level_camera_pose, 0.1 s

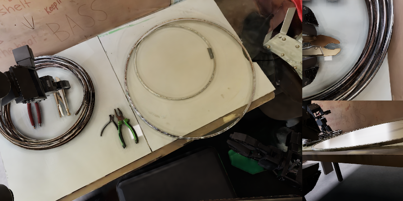R 290 741 42, -83 28 49, 14 94 -31, 46. L -378 749 238, -9 97 25, 94 0 34, 42. Camera 764, -1 97 25, 100 1 0
R572685261417528549514594469046 L405687309491597525594500534042

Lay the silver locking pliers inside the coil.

L405688309491597525594500535000
